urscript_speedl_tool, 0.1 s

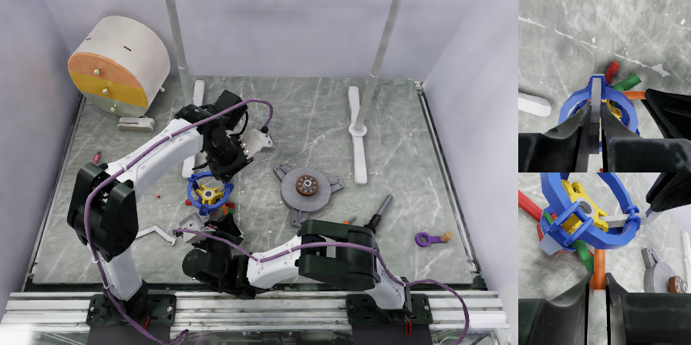R -55 889 388, -16 18 97, 71 -66 24, 11. L -49 821 473, 35 93 13, 35 0 -93, 9. Camera 954, 3 86 51, 100 -4 0

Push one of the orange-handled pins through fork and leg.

speedl(in_tool([0.001, 0.001, 0.011, 0.00, 0.00, 0.00]), a=5) # right
rq_move(255) # right
speedl(in_tool([0.000, 0.000, 0.000, 0.00, 0.00, 0.00]), a=5) # left
rq_move(255) # left
